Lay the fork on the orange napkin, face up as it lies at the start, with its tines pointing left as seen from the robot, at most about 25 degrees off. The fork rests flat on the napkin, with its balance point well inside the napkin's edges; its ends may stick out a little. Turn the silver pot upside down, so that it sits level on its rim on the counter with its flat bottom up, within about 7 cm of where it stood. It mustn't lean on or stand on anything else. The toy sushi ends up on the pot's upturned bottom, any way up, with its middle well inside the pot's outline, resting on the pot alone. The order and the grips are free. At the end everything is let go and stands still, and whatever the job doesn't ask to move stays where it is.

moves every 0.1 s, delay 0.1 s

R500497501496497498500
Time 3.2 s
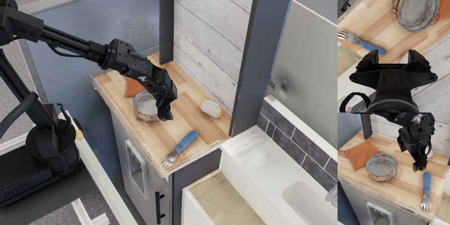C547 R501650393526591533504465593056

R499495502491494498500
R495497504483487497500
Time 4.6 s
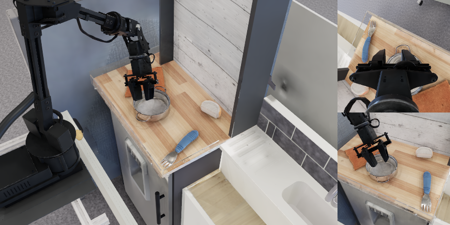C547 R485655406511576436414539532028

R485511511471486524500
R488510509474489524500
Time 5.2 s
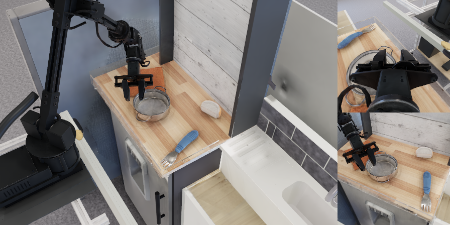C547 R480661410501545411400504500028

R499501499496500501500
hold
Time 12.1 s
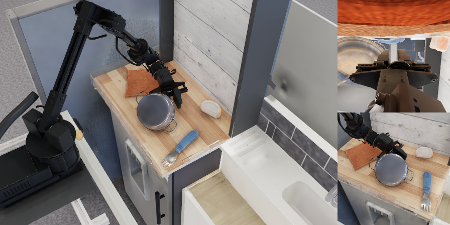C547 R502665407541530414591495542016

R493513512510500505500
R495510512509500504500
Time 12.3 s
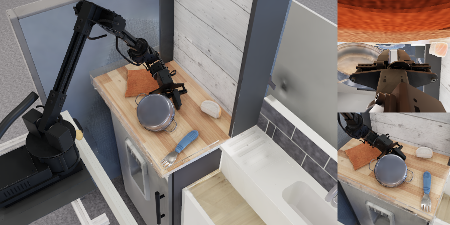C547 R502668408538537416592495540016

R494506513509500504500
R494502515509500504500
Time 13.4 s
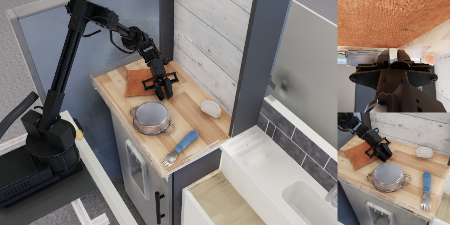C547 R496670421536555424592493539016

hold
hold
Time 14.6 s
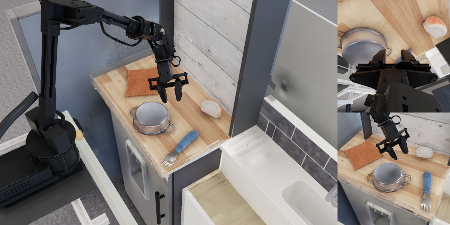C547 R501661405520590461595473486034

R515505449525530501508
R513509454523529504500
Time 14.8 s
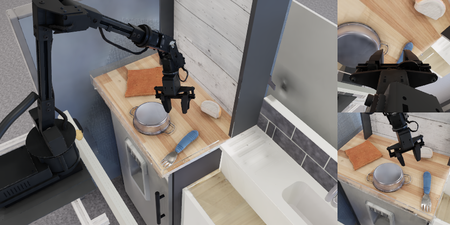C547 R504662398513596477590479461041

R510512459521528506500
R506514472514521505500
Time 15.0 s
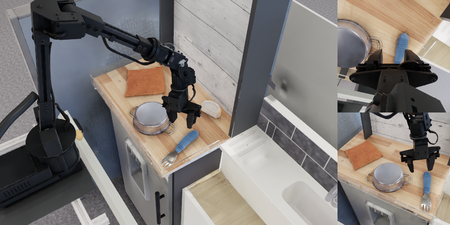C547 R507663391506599492581490443041

R503516482508514504500
R499512492504507503500
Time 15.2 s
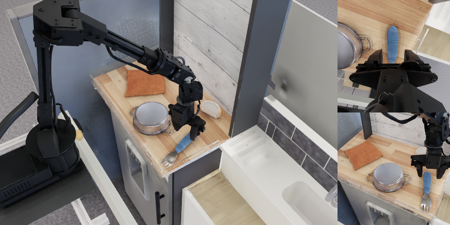C547 R509665387504600498574495433041

R497506497500502502500
R497502499
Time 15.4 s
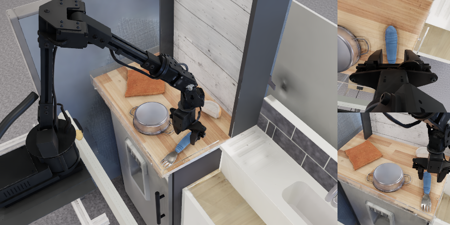C547 R508666387504600499574496432041

R497502499
R497502499
R497502499
R498502499
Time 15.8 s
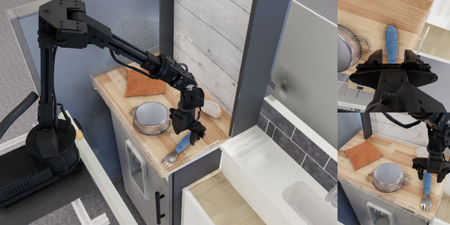C547 R508667387503600499574497432041

R499502499
hold
hold
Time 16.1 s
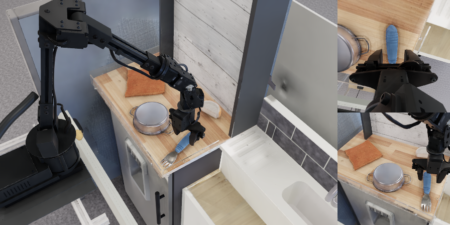C547 R508667387503600499574497432041

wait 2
R498507501
R497515501500500501500
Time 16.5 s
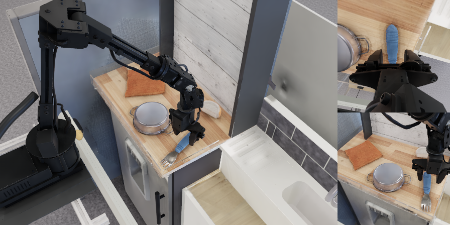C547 R508668387503600499574497432041

R498516501
R499514500
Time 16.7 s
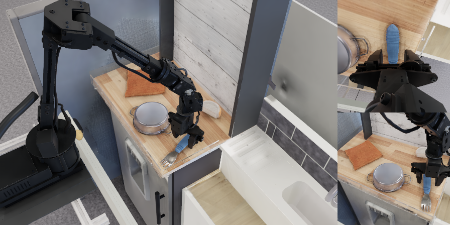C547 R507671387502600499574498433041

R500509500
R500506500
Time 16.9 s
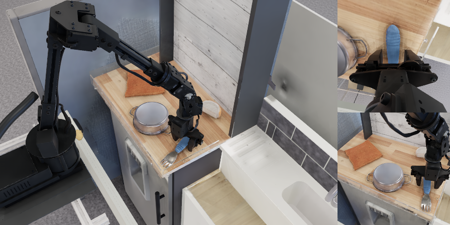C547 R507673387502600499574498433041

R500503501500500500460
R500501500500500500460
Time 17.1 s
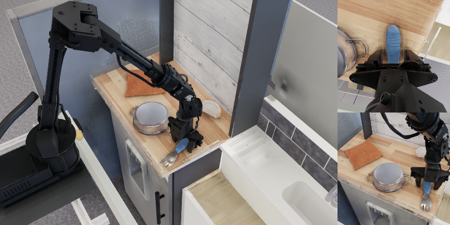C547 R507674387501600499574498433026

R501500500500500499474
R501500500500500499479
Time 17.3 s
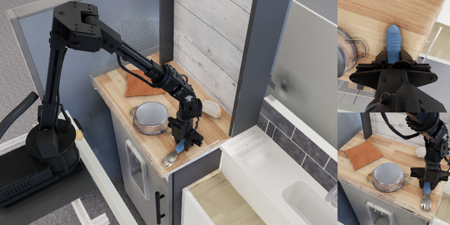C547 R507674387501600499574498433022

R501500500500500499479
R501500500500500500479
R502492500
R502485501500500499490
R502477501
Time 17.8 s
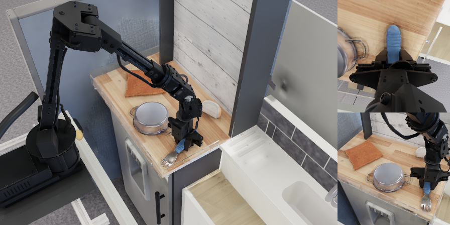C547 R506674387501600498574498433022

R502471500
R503479501
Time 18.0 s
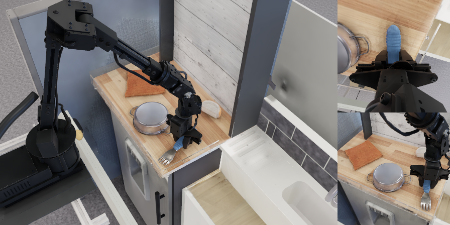C547 R506669387500600498574499432022

R503490501
R501496501
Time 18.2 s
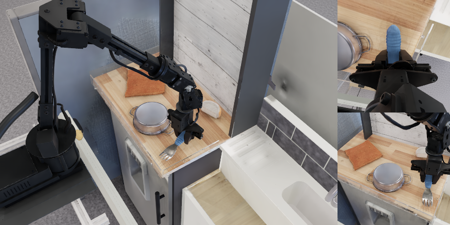C547 R507667387502600498574498432022

R501496501
R501496500
R501496500
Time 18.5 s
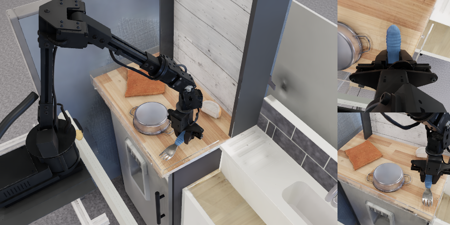C547 R507667387501600498574498432022

R501497500
hold
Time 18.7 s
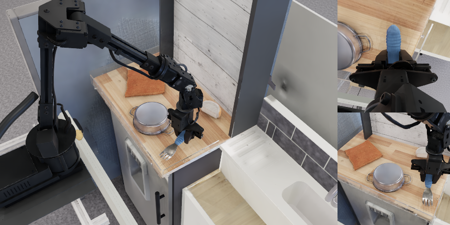C547 R507667387501600498574498432022

hold
hold
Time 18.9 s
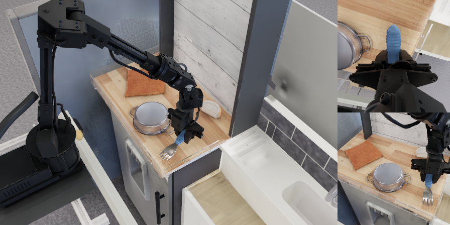C547 R507666387501600498574498432022

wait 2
R500496501500494500490
R500494502500488500490
R498493505500477499490
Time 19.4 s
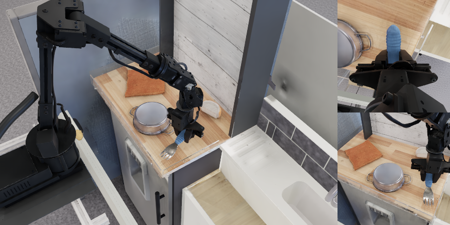C547 R507665387501600499578498438022

R496493508500466500490
R493494512500462500490
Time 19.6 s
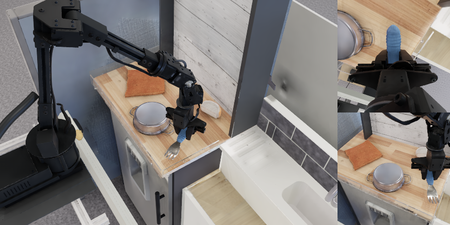C547 R506663388503600499591497459022

R492496515500461500490
R492497517500461500490
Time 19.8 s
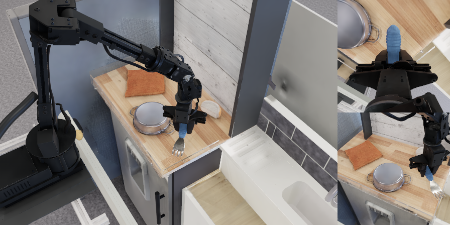C547 R506662390503600500599497487022

R490499517500462501490
R490499518500461500490
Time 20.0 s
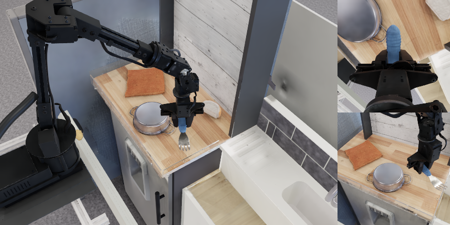C547 R504661392503600501599497516022

R489500520501461500490
R489501521501462500490
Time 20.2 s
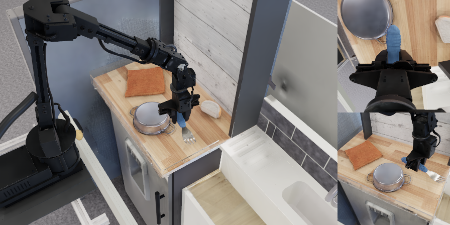C547 R503661395502600501589498545022

R490501521501462500490
R489501522501461500490
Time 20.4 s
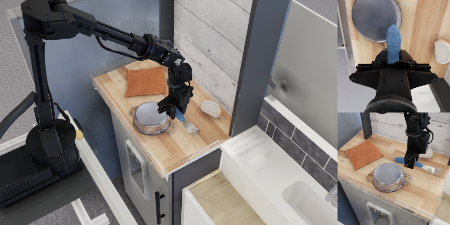C547 R501661399501600501573498568022

R489501523501461500490
R489502524501460500490
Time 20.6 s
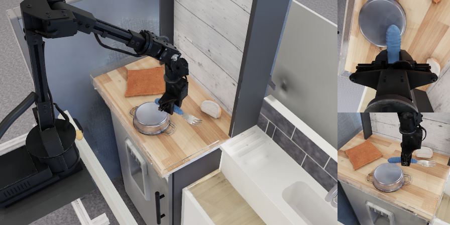C547 R500661402500600502550499587022

R489502524501460499490
R489503524501461499490
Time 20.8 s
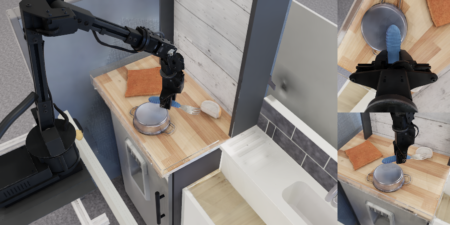C547 R498661407499600502522499598022

R489504524501463500490
R490504524501462500490
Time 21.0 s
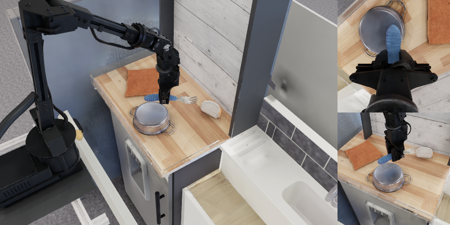C547 R496660411499600502494498600022

R490505524501461500490
R489506524501461501490
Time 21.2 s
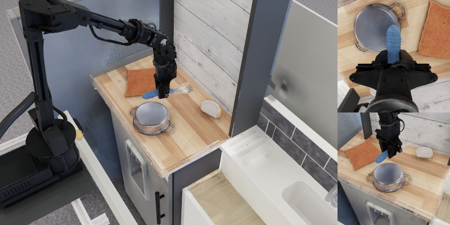C547 R495661416499600502465498593022

R489506524501461501490
R489507522500462500490
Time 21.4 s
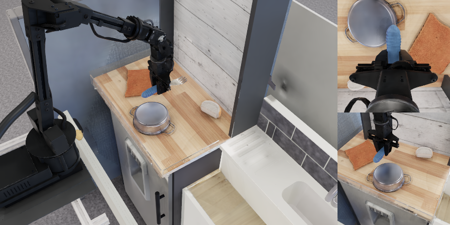C547 R494661421498600503439497579022

R489507521500463500490
R489508520500461501490
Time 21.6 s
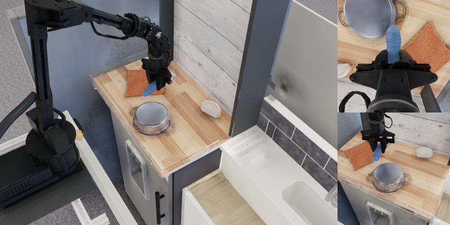C547 R493662426499600502419498559022

R489509520500460501490
R489510519500461501490
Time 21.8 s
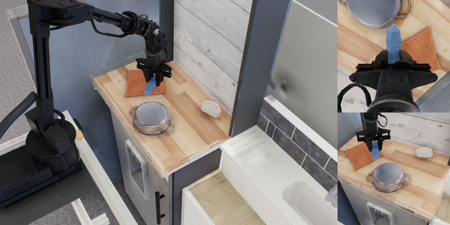C547 R491663431499600502405498532022

R489510518500461501490
R491511516500462501490
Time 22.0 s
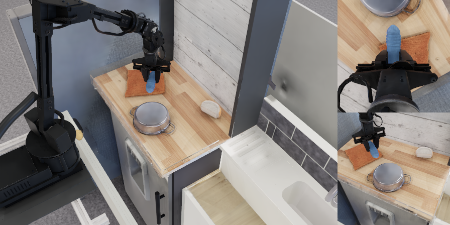C547 R490664435499600502400499502022

R491513513499463501490
R492515510499467501490
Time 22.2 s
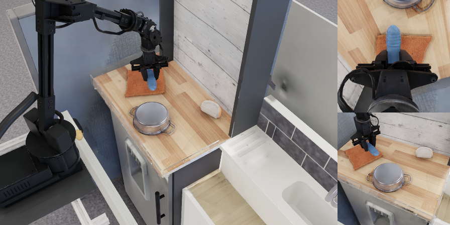C547 R488666439499600501403499474022

R494516508499470501490
R496515504499481501490
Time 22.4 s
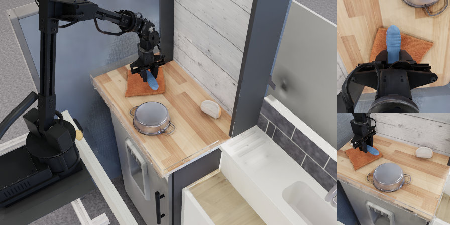C547 R486668441498600500412498452022

R498514502500492500490
R499509501500497500524
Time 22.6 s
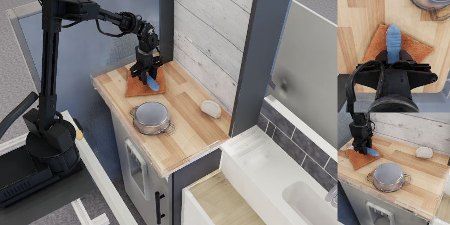C547 R486670441498600499415498447022

R499505500500499500524
R499504500500499500518
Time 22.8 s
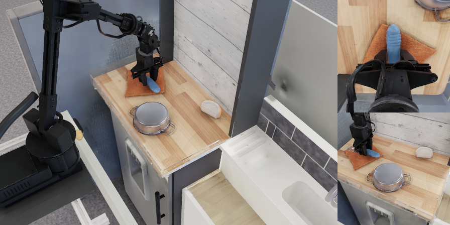C547 R486671441498600499416498447042

R498504500
R498504500
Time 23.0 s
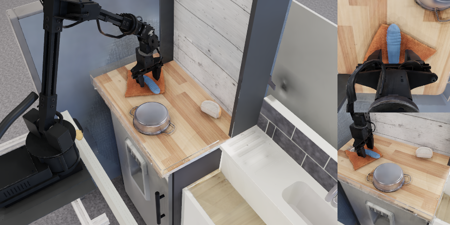C547 R486671441498600499416498446044

R499504500
R500503501
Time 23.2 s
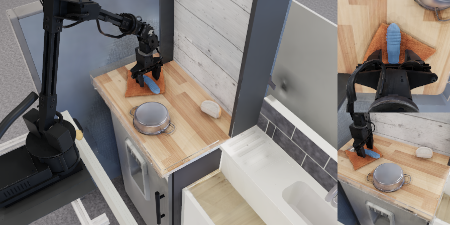C547 R486671442498600499416498446044

R500502500
hold
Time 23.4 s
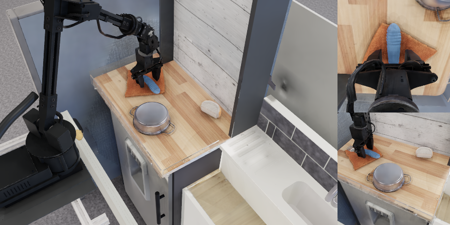C547 R486671442498600499416498446044

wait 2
R504489499
R508478497501500499500
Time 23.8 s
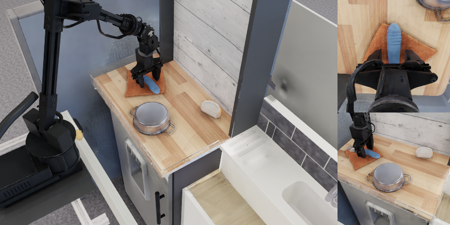C547 R486671442498600499416498445044

R523474487499491495500
R536474479498482491500
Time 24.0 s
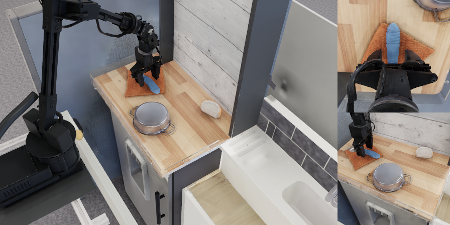C547 R487667441500600499422499438044

R546483470497479490506
R550489466496477490506
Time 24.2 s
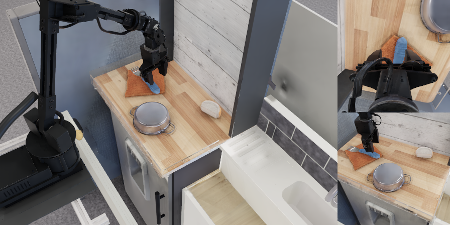C547 R496664436508600497434503425046

R552493466494478490507
R552496466494479490505
